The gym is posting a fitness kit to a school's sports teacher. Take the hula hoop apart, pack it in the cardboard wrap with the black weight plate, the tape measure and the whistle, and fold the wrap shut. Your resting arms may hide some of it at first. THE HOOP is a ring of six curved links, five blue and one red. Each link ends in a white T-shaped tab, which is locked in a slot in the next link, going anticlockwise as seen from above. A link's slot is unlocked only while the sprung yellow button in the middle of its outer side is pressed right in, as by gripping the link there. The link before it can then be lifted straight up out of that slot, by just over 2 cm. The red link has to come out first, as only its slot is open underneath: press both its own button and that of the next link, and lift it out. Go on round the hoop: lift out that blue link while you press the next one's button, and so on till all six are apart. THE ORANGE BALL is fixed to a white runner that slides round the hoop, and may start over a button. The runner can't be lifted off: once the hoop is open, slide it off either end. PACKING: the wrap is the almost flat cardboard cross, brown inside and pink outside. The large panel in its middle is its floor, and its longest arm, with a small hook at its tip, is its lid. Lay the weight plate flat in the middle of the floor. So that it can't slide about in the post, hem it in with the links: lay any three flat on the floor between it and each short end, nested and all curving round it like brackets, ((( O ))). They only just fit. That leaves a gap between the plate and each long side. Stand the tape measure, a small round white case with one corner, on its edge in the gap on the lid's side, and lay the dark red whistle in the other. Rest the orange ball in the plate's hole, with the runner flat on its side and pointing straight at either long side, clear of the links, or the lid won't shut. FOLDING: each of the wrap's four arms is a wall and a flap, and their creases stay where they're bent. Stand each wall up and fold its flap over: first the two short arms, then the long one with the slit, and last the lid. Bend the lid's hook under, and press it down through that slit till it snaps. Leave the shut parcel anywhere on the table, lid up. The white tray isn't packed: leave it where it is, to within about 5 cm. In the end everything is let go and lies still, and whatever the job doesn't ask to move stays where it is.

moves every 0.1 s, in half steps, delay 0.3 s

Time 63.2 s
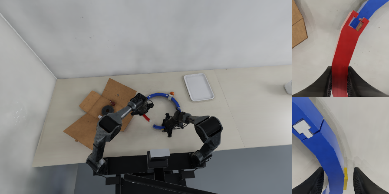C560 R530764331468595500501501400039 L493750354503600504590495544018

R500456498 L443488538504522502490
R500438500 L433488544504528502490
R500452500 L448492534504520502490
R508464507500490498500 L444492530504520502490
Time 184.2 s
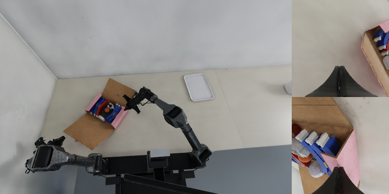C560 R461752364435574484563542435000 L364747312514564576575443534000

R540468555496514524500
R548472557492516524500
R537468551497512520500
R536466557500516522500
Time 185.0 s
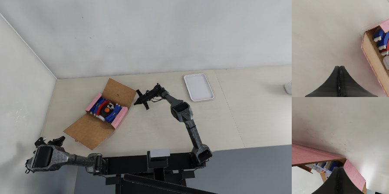C560 R477757377423563486547540421000 L364747312514564576575443534000

R516456585518524523500
R509452577521522521500
R497452574521518517500
R485452567519514513500
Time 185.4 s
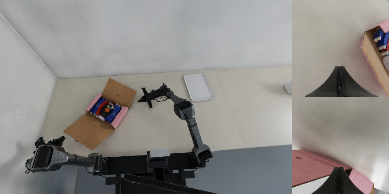C560 R485760386417555494534541416000 L364747312514564576575443534000

R470452558517510511500
R458450551515508511500
R451446543511506511500
R448444534509504509500
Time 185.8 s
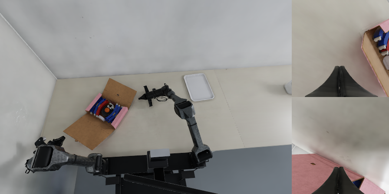C560 R485762393415552503526547415000 L364747312514564576575443534000

R451416515509504509500
R456390497510502507500
R453368479512502507500
R450350469513500509500
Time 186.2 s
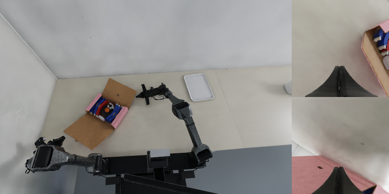C560 R479762397414551505523548415000 L364747312514564576575443534000

R445354456513500509500
R438362444511500509500
R430376435511500511500
R426388433511498511500
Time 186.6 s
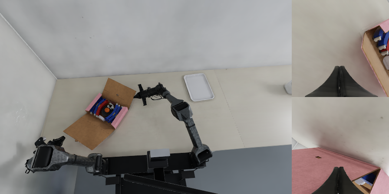C560 R474754391415552504524546415000 L364747312514564576575443534000

R436400445511500513500
R438412444509500513500
R436418437507498513500
R440422442509496515500
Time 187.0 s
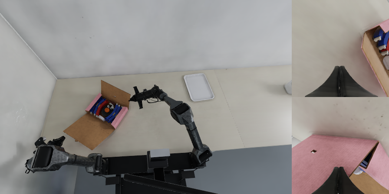C560 R466746380416554503526546415000 L364747312514564576575443534000

R440436438509496513500
R439448432507496513500
R441454432507496513500
R443476432507494511500
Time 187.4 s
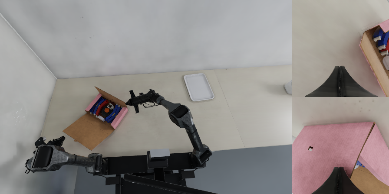C560 R461745372417555504527546415000 L364747312514564576575443534000

R446496434505494510500
R452500443505494508500
R457518451503494508500
R463534457502494506500
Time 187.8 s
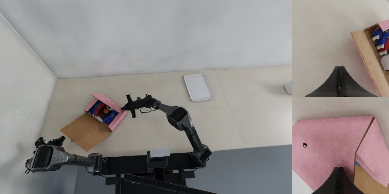C560 R455746363416555506525548416000 L364747312514564576575443534000

R471538462502494504500
R480526469
R487516479
R503498488
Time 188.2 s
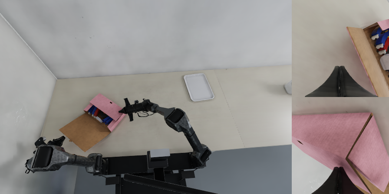C560 R450750359415552507524550417000 L364747312514564576575443534000

R511478491
R515464491
R517450493
R510452501
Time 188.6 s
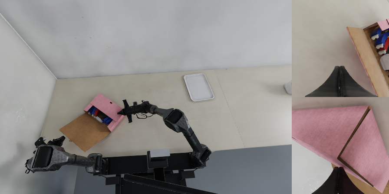C560 R448750357414550506524551418000 L364747312514564576575443534000

R502454504
R495454510506502506500
R495454510505502508500
R493454512505502508500
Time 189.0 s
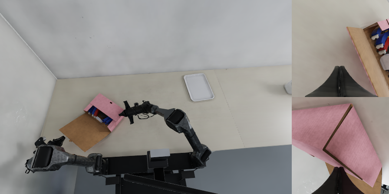C560 R451750353416554503528547416000 L364747312514564576575443534000

R493454512505502508500
R493456512505502508500
R493462512506502506500
R495472510504502504500
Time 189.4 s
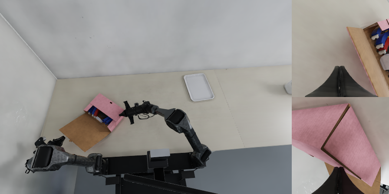C560 R452750353416555503528547416000 L364747312514564576575443534000

R495484508
R497490508
R498494506
R500496504
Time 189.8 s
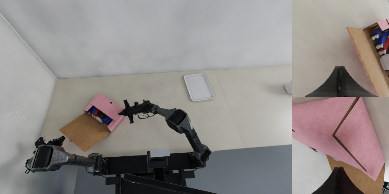C560 R451746353415553504527549417000 L364747312514564576575443534000

hold
hold
hold
hold
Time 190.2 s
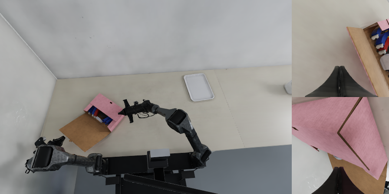C560 R451745354415552504526550417000 L364747312514564576575443534000

R526486508510496497514 L480498503
R549472515519492493507 L461498507498500502500
R555472516521492491500 L455496509
R565476511525488490500 L469496518
R572480503525486488500 L480500525
R576480501527484486500 L486502529502504502500
